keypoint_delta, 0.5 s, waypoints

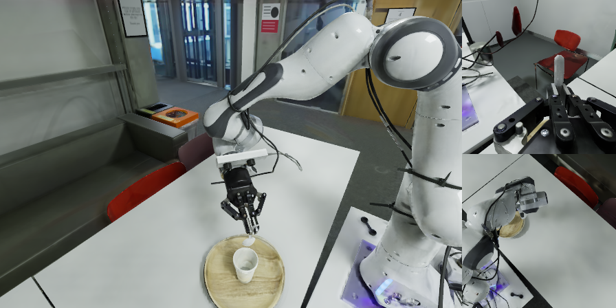R 55 440 374, 24 34 -91, -97 4 -24, 10. Camera 717, 0 52 86, 100 -1 0

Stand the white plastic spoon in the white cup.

R502564502482493492500491498
